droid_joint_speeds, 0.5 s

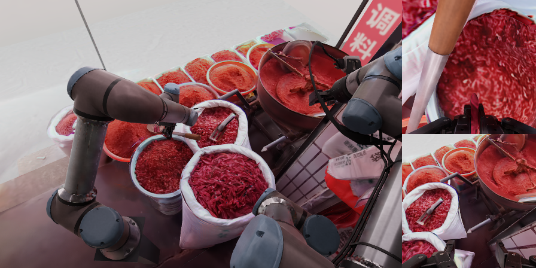R joints 54 -123 114 -100 -72 145, 396 -361 720, 43 6 -90, 6 -100 -4, 58. L joints 65 -47 99 -124 -92 -94, 547 222 223, -28 11 -95, -89 33 30, 12. Camera -133 48 1297, 55 0 -84, 3 -100 3

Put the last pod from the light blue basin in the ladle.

[0.00, 0.00, 0.00, 0.00, 0.00, 0.00, 0.34, 0.19, 0.16, -0.21, -0.17, 0.13, 0.91, 0.87]
